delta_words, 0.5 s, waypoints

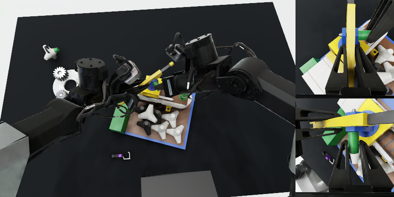R 34 506 199, -67 72 17, 71 56 43, 14. L -10 503 208, 73 49 47, 54 0 -84, 10. Camera 677, 0 95 30, 100 0 0

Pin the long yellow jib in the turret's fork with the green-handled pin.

R up 2 open 26 L right 1 near 1 cw 1 close 10
